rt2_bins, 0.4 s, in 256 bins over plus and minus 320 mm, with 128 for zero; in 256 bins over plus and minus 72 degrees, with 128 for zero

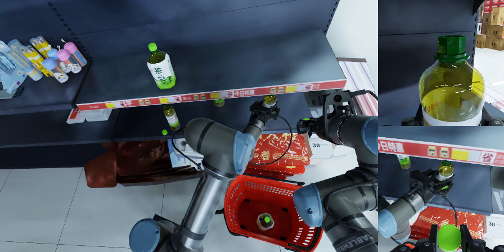R 513 -108 44, 56 31 -77, 49 -87 0, 29. L 776 28 -224, 97 -18 -17, -18 -98 3, 57. Camera 71 0 674, 42 35 -83, 38 -91 -19

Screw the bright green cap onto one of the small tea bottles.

0 128 128 128 128 128 128 255 117 118 137 128 128 125 203
